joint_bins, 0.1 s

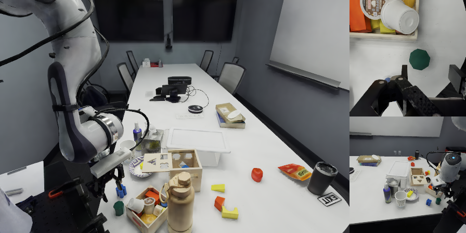R joints 26 31 -25 -151 -105 177 10, 293 3 103, 4 -26 -96, -99 -15 0, 60. Camera 156 -482 666, 62 64 -46, 72 -69 0

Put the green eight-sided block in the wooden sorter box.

121 134 135 133 117 126 138 178
